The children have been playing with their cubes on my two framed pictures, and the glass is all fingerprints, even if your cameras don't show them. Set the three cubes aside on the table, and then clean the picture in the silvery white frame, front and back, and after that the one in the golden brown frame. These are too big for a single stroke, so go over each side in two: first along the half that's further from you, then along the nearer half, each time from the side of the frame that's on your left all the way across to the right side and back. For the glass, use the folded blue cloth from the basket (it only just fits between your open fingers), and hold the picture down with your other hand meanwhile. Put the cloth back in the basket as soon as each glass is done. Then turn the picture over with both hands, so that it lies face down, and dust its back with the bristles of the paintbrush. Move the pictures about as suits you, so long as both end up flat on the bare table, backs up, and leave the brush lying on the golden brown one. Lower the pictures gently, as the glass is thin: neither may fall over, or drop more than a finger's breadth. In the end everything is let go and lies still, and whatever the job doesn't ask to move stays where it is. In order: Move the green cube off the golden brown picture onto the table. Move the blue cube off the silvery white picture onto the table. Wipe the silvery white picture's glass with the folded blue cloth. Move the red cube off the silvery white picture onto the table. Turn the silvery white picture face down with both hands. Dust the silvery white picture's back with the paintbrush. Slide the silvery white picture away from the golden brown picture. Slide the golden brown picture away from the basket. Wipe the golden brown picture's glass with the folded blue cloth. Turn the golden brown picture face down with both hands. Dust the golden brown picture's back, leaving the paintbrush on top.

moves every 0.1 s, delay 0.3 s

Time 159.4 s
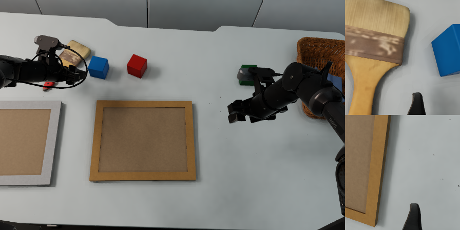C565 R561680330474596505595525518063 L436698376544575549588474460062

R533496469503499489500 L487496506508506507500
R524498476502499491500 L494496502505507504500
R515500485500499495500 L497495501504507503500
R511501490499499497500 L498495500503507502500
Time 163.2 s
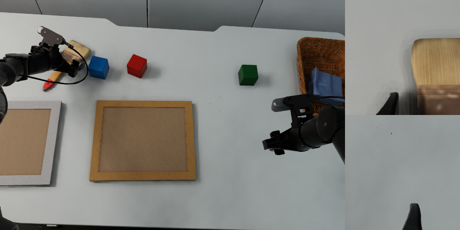C565 R582675313497599517598500519063 L429710396535570562587500451092

L500500500500500500460
L500500500500500500460
L500492500
L500484499
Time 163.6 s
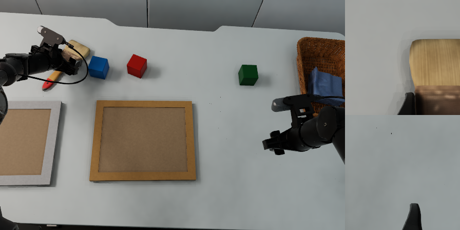C565 R582675313497599517598500519063 L429710396535570562587500451074

L505466495499502500490
L509448492499503501490
L526442476496510503490
L542445460492516504490
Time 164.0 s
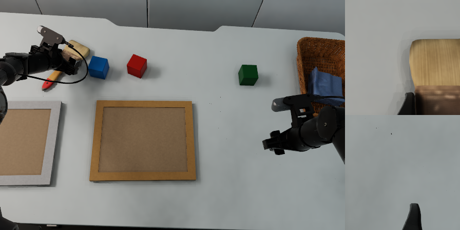C565 R582675313497599517598500519063 L428708396534571561587500451074

L553462440487522508490
L555476427483524511490
L546491416481524515490
L537499411480524517490
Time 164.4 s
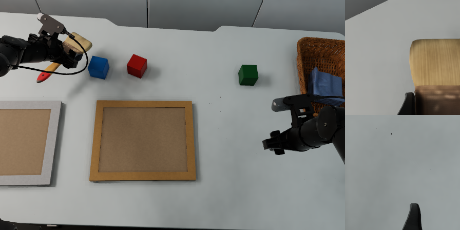C565 R582675313497599517598500519063 L436692389537575555582502443074

L522506412481522520490
L511509415483520521490
L500510429487516520490
L494511441490513518490
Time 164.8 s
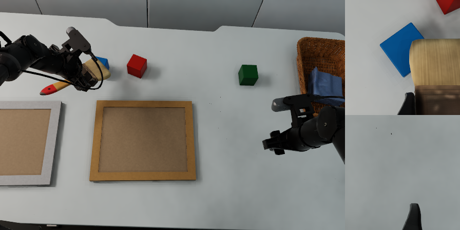C565 R582675313497599517598500519063 L451689363535590528563500422074

L492508460493508513490
L492505472496505509490
L495501484498502505490
L497499491499501502490
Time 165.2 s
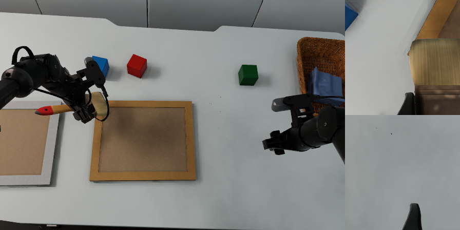C565 R582675313497599517598500519063 L452692342518598509547500412074

L499498495
L499498496
L499498496
L499498496
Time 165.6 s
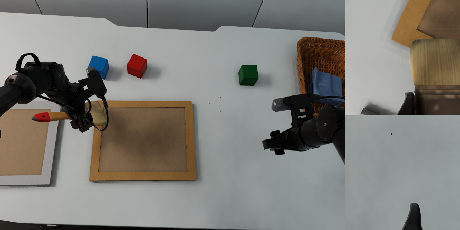C565 R582675313497599517598500519063 L451693337512599506545500411074

L499498497
L500499498
hold
hold
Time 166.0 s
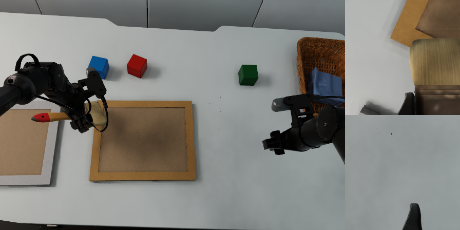C565 R582675313497599517598500519063 L451693337512599506545500411074

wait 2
L500506500
L500511500
L500516500
L500520501
L501519502
L501517503
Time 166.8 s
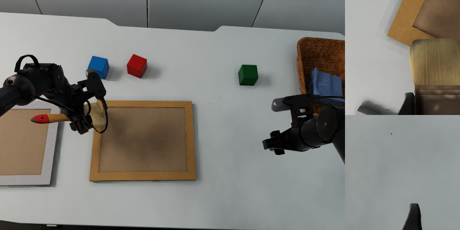C565 R582675313497599517598500519063 L450694335512599505545499410074

L513513503
L525511504
L546509504
L560507505
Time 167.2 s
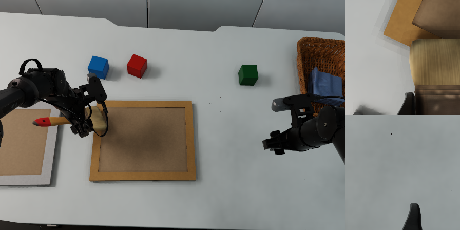C565 R582675313497599517598500519063 L450698335511599505544499410074

L568506505
L569506504
L569505503
L568505502
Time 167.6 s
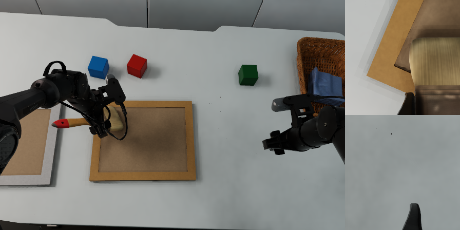C565 R582675313497599517598500519063 L465699336512599506543500410074

L567505501
L567505501
L566505501499499500490
L564505501
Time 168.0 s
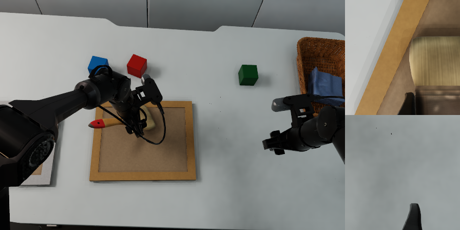C565 R582675313497599517598500519063 L488700337512599507543501410074

L550505501
L536505500
L506504500
L484504500
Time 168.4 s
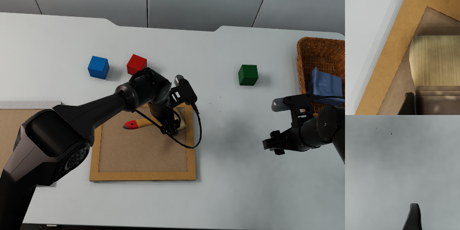C565 R582675313497599517598500519063 L510700338513599507543501410074

L458505500
L441506501
L432506503
L432506503
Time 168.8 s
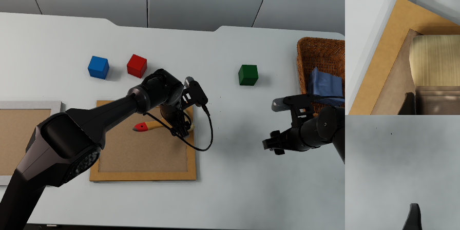C565 R582675313497599517598500519063 L513700336512599506543500410074

L433505502
L434504501
L433504501
L434504502501499500490
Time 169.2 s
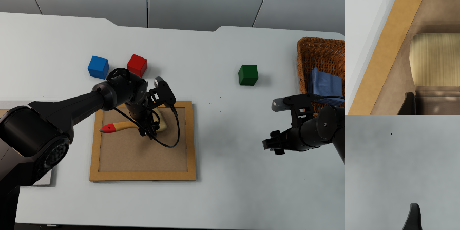C565 R582675313497599517598500519063 L488701336511599505544500410074

L435503502
L436503502
L450503502
L464502502
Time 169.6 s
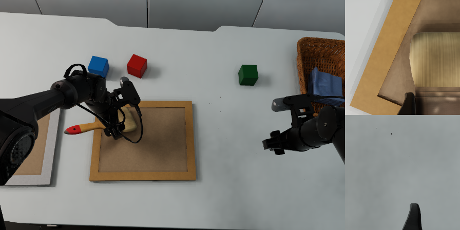C565 R582675313497599517598500519063 L468702335511599504544499410074

L482494503
L493487502
L499476499
L500469496500500500490
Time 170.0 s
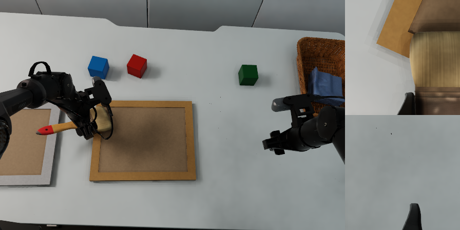C565 R582675313497599517598500519063 L451702335511599504544499410074

L500477480498500503490
L500487467497499506490
L501498450495499509490
L500504438493499511490
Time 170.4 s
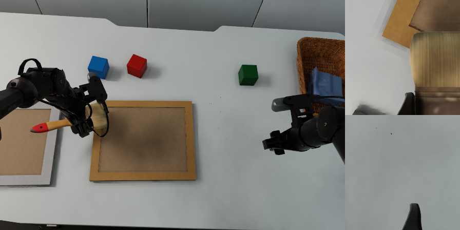C565 R582675313497599517598500519063 L451693334511599505544500410074

L500504441494499511490
L499504449495499510490
L499502465497499507490
L499502476498499505490
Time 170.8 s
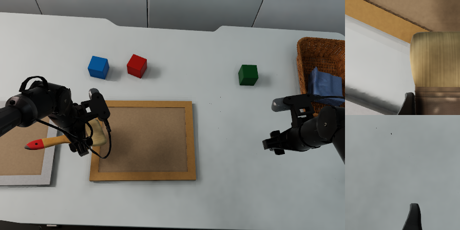C565 R582675313497599517598500519063 L451693318502600500544500410074

L499501488499499503490
L499501495
hold
hold
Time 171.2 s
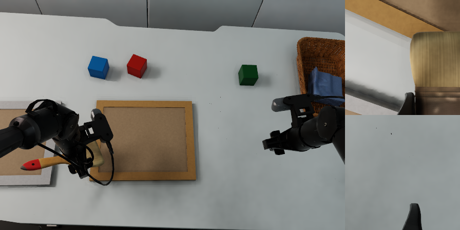C565 R582675313497599517598500519063 L451693306494600497544500410074

hold
L499507499500500499490
L498513498
L498518500
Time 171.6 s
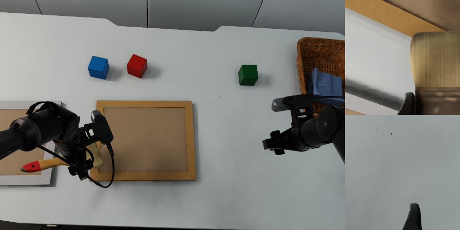C565 R582675313497599517598500519063 L451693306493600497544500410074

L500521503
L501520504
L501518503
L512513503
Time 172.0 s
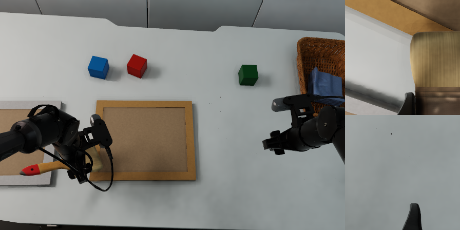C565 R582675313497599517598500519063 L450696304493600496544499410074

L524509503
L544507504501499498490
L560506505
L568505504
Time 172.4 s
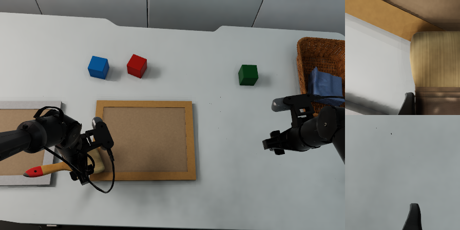C565 R582675313497599517598500519063 L453700304493600496544500410074

L571504503
L570503501
L569503500
L569503500
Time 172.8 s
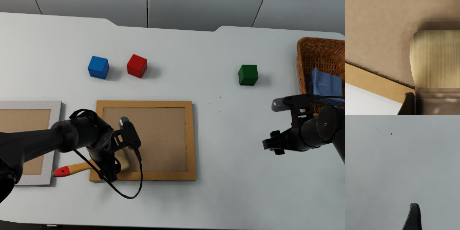C565 R582675313497599517598500519063 L470701306495600499542501409074

L569503500
L567503500
L566503499
L551503499
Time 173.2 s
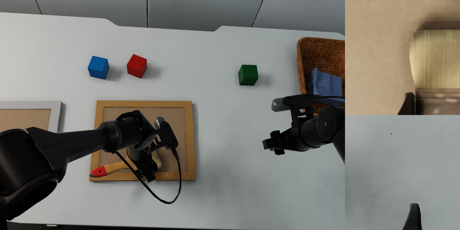C565 R582675313497599517598500519063 L493702307494600499543502410074

L538504498
L508503498
L487502498
L461503498497499501490
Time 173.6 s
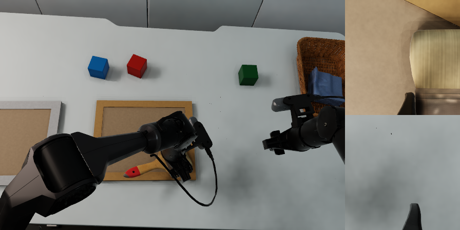C565 R582675313497599517598500519063 L513702307494600500543502410074

L445504499
L436504501498500500490
L435504501
L436503501499500500490
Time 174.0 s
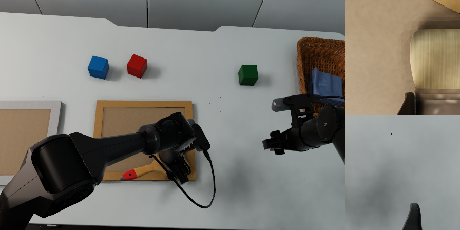C565 R582675313497599517598500519063 L507702306491600497544501410074

L437503502
L436502502500500500490
L435502502
L436502503501501500490
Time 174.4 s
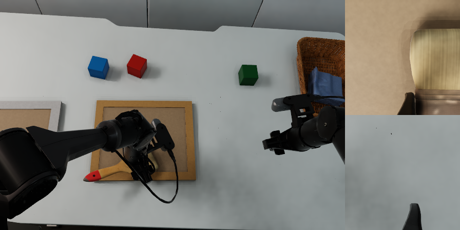C565 R582675313497599517598500519063 L484702305490599494544500410074

L438502503501501501490
L452502504
L465502504
L482493504
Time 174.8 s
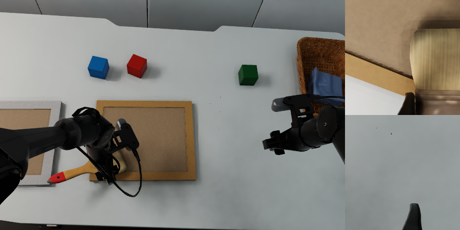C565 R582675313497599517598500519063 L460702304489599492546498411074

L493484504
L506474508502502498490
L514468510502503497490
L540471520504505492490
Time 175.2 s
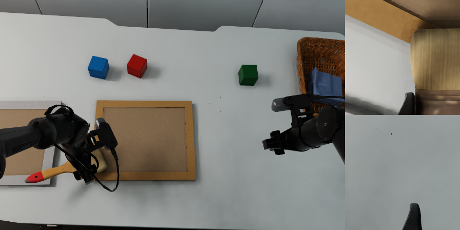C565 R582675313497599517598500519063 L451700304489599494546500411074

L562478526506507487490
L582489529507508483490
L591499527506509481490
L593510523506508481490
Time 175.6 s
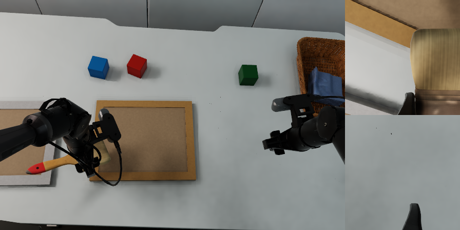C565 R582675313497599517598500519063 L460691310494600499541501409074

L594516522507508481490
L580524517506505484490
L566529513505504487490
L541529510504502491490
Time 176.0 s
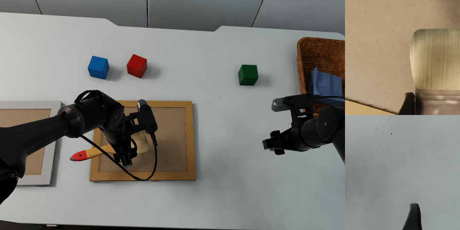C565 R582675313497599517598500519063 L484693315510599502533499405074

L524526508503501494490
L513518508503500496490
L509513508502499497490
L507507507502499498490
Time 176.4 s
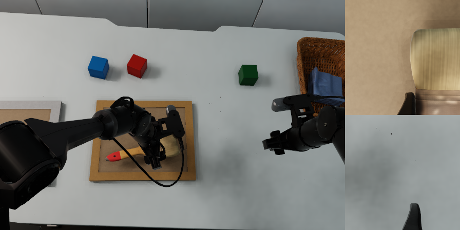C565 R582675313497599517598500519063 L502702317521598505527499404074

L506504505
L506501506502499497490
L506501506502499497490
L506501506502499498490
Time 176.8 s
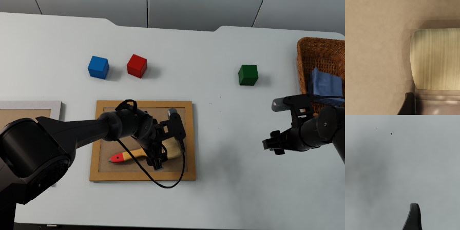C565 R582675313497599517598500519063 L503706317522598505527499404074

L505501505
L504501504
L504499504
L503499503
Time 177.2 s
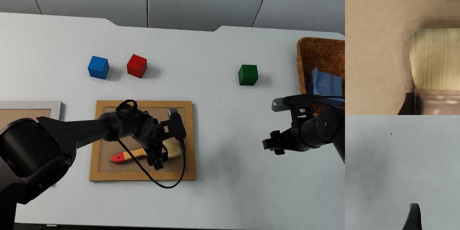C565 R582675313497599517598500519063 L504707318522597506528499404074

L502499501
hold
hold
L500500500500500500527
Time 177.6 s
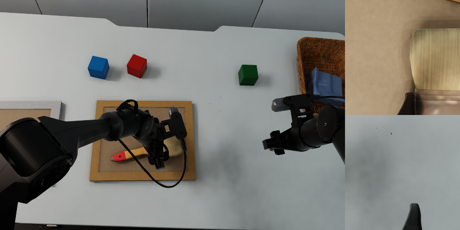C565 R582675313497599517598500519063 L504707319523597507528500404074

L500500500500500500527
L500500500500500500522
L499500500500500500505
hold
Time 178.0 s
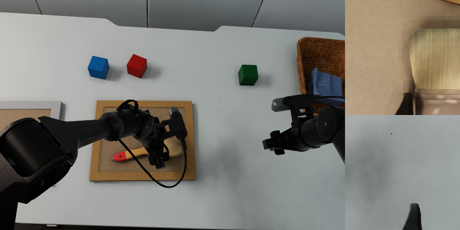C565 R582675313497599517598500519063 L505707319523597507528500404086

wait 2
L499493500
L499486499
L496470498499499500500
L492456497499498501500
L475446491498492502500
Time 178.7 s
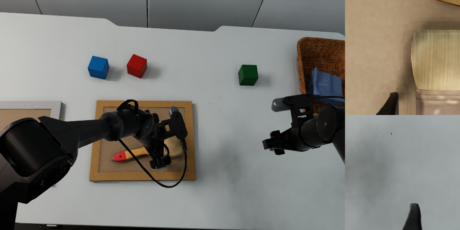C565 R582675313497599517598500519063 L505706319524597507528500404099

L458444487497487504500
L444450480496482506500
L436459476495480507500
L441470476496482507500
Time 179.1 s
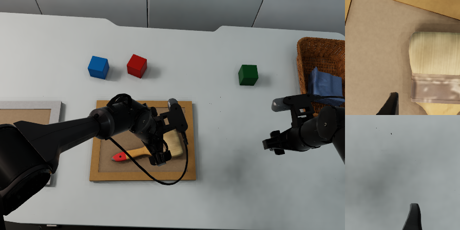C565 R582675313497599517598500519063 L503692318525597508533500406099

L449478479496484507500
L463486484497489506500
L472492488498492505500
L481497492499496504500
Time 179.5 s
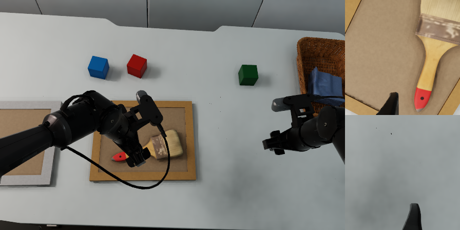C565 R582675313497599517598500519063 L486677312519598510551499414099

L487499495499498503500
L490501497499499503500
L491501497
L491501497
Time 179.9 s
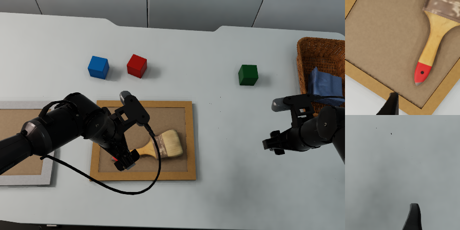C565 R582675313497599517598500519063 L480674309516598510558499419099

L491501497
L493501498
L496501499
hold
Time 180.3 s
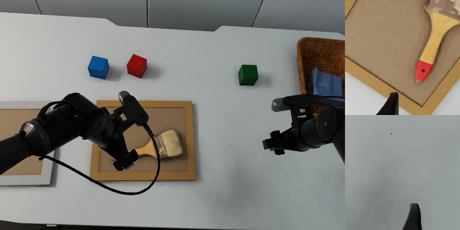C565 R582675313497599517598500519063 L479674308514598510559500419099

hold
hold
hold
hold
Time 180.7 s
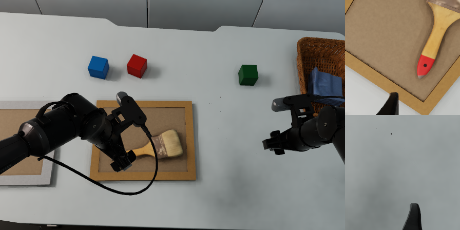C565 R582675313497599517598500519063 L478674308513599509559500419099

hold
hold
hold
hold
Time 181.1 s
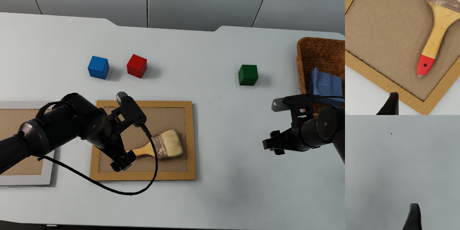C565 R582675313497599517598500519063 L478674308513599509559500419099

hold
hold
hold
hold
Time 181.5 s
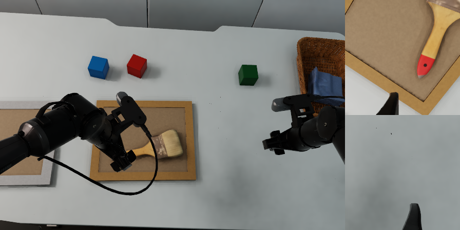C565 R582675313497599517598500519063 L478674308513599509559500419099

hold
hold
hold
hold
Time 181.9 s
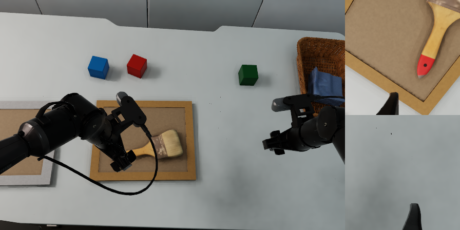C565 R582675313497599517598500519063 L478674308513599509559500419099

done
